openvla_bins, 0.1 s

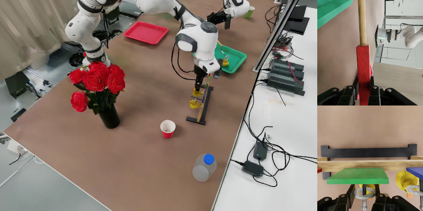R 223 -105 972, 6 60 80, -31 77 -55, 38. L 352 -633 1355, -93 35 6, -23 -46 -86, 21. Camera 865, -3 -59 -81

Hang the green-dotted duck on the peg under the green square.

128 128 128 128 128 128 1 128 128 128 128 128 128 1
